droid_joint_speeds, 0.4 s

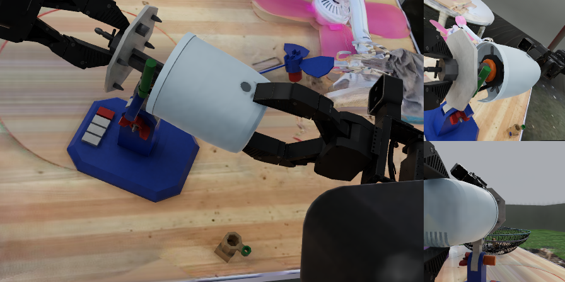R joints 5 -44 10 -115 -134 38 -1, 402 -38 222, 39 92 3, 2 2 -100, 95. L joints 89 135 74 -57 35 -59 -53, 509 112 235, 2 -85 -52, -56 42 -71, 34. Camera 4 201 850, 48 -26 -84, -16 -96 21

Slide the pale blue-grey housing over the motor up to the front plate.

[-0.25, 0.16, 0.19, 0.10, 0.05, -0.06, -0.12, 0.22, 0.00, 0.00, 0.00, 0.00, 0.00, 0.00, 0.00, 0.81]
